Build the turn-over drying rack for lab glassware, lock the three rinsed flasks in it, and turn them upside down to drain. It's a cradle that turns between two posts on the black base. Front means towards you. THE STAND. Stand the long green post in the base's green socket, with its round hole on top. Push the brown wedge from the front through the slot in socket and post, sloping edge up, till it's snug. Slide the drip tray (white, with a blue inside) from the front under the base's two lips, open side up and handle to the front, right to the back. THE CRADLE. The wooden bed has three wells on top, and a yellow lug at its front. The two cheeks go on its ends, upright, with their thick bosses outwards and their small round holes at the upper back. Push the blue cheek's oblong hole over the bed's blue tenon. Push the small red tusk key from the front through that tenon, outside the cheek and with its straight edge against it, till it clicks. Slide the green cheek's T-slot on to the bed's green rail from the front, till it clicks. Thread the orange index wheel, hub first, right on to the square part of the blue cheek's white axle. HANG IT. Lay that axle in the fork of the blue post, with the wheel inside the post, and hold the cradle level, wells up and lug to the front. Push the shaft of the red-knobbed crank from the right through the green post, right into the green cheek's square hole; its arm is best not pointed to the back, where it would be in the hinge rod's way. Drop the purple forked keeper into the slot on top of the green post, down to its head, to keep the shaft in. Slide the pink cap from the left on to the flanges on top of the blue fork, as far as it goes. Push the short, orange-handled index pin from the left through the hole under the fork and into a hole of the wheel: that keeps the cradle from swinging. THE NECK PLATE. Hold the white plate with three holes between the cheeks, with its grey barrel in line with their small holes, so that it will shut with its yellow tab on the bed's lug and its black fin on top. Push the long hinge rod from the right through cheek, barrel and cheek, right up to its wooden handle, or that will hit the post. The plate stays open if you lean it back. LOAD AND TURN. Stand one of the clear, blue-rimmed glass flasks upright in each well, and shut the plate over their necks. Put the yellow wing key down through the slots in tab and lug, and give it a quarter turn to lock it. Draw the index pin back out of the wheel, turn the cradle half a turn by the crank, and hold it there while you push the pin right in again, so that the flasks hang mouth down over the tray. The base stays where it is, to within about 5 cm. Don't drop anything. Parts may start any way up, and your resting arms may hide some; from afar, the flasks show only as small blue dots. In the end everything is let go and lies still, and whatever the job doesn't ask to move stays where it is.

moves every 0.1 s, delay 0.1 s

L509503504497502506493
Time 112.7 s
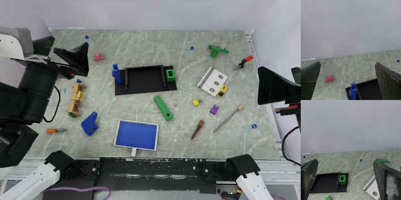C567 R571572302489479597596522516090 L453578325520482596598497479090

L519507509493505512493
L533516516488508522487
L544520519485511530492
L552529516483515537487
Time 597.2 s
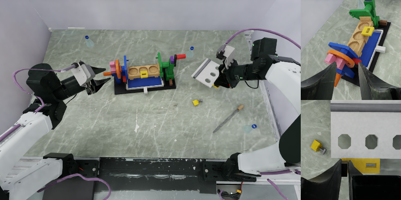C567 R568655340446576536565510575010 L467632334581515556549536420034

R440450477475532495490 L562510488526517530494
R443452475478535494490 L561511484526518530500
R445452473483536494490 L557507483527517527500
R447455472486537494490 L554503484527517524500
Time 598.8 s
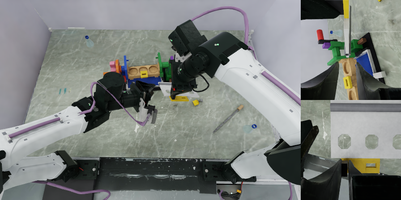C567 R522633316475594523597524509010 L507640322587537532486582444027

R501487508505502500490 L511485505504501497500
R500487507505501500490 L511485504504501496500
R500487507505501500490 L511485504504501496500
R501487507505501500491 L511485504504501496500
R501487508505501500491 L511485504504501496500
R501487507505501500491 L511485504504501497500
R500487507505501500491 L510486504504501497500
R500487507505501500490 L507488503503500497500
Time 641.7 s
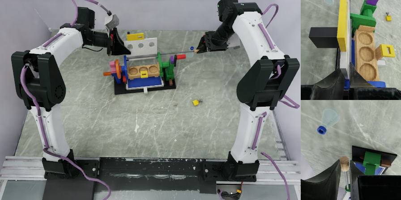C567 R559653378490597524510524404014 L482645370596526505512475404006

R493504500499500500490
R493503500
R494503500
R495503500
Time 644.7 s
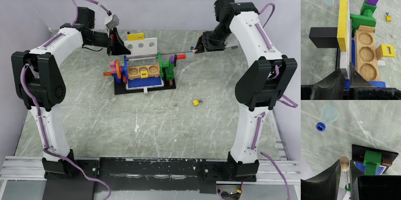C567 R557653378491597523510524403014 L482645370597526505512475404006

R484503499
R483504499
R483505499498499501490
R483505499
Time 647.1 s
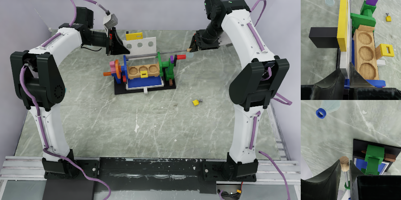C567 R551651377495597524511525404013 L481645371597525506512475404006

R479513499497498505490
R482513500497498505490
R482513500497498505490
R485512501497498505490
R488512502498498505490
R488512502498498505490
R488512502498498505490
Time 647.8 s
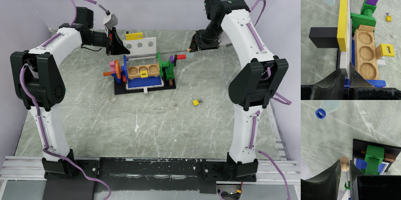C567 R551651377495597524511524404013 L481645371597525506512475404006

R488512502498498505490
R487512502498498505490
R487512502498498505490
R487511502498498505490
R487511502498498505490
R487511502498498505490
R487511502498498505490
R487511502498498505490
R488510501498498505490
R488508501499498505490
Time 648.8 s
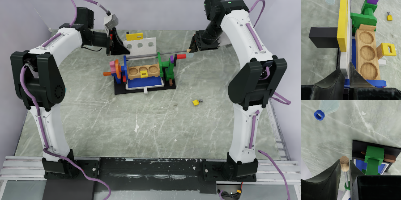C567 R551652378495597523511523403013 L481646371596526506513475404006

R488507501499498504490
R488507501499498504490
R488507501499498504490
R488507501499498505490
R491508501499498504490 L500498499500501499514
R494509501499499503490 L499497498
R497510501498499503490 L499496497499501498500
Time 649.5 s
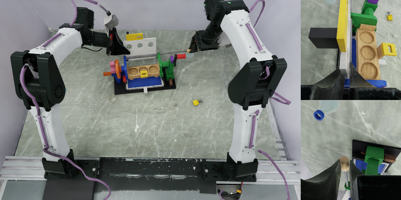C567 R550652378494597523511523403014 L481646371596526506513475404012

R502511501 L497496497498500497491
R504511500 L495495498498500497489
R504510500 L495495497498500497500
R504509500 L494495496497500497506
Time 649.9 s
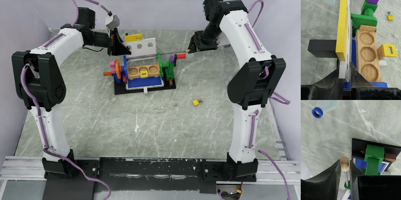C567 R550653378493597522512523403014 L482646371596526506512476404007

R503509500 L494495496496500498507
R503509500 L494495496496500498506
R502509499 L494495496496500497500
R502509499 L494495496496500497500
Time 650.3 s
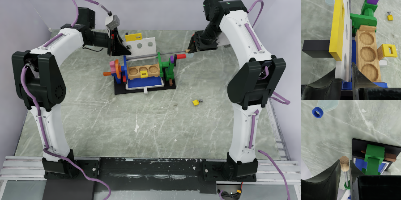C567 R549653378493597522512523403014 L482646371596526506512476404013

R502509499 L495495496497500497500
R503510500 L494495496497500498500
R502510499 L494495496497500497500
R502509499 L494495496497500497500
R502508499 L494495496496500497500
R503508499 L494495496497500498500
R503507499 L494495496497500497500
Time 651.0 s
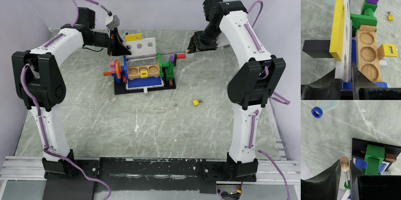C567 R549653378492597522512523403014 L482646371596526506512476404013

R503507499 L494495496497500497500
R503507499 L494495496496500497500
R503507499 L494495496497500498500
R503508499 L494495496497500498500
R503507499 L494495496497500497500
R503505499 L494495496496500497500
R503504499 L494495496496500497500
R503504499 L494495496497500498500
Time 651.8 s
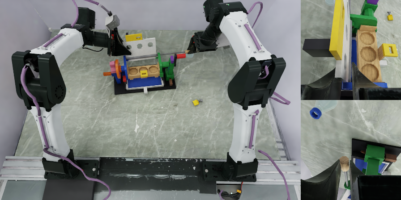C567 R549654378491597522511523403014 L482646371596526506512476404013

R503504499 L494495496497500498500
R503504499 L494495496497500497500
R503504499 L494495496496500497500
R503504499 L494495496496500497500
R503504499 L494495496497500498500
R503504499 L494495496497500498500
R503503499 L494495496497500497500
R502503499 L494495496496500497500
R502503499 L495495496496500497500
R503503499 L495495496497500498500
R502503499 L494495496497500498500
R502502499 L494495496497500498500
R502502499 L495495496496500497500
R502502499 L494495496496500497500
R499502499 L494495496496500497500
R496501499 L494495496497500498500
R494501499 L495495496497500498500
R492501499 L494495496497500498500
R492500499 L494495496496500497500
R490500499500500498490 L494495496496500497500
R487499499 L494495496496500497500
R485499499 L494495496497500498500
R484499499 L494495496497500498500
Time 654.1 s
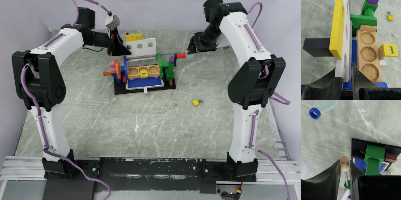C567 R549655378490597522512523403014 L482646371596526506512476404013

R483499498 L495495496497500498500
R484499498 L495495496497500497500
R485499498 L495495496497500497500
R486499498 L495495497497500498500
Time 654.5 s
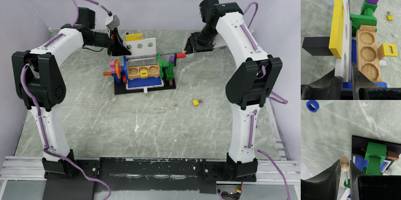C567 R545655378490597522512523403014 L482646371596526506512476404013

R486499498 L495495497497500498500
R488498498 L495495497497500497500
R488498498 L495494497497500497500
R488498498500501497490 L495495497497500497500
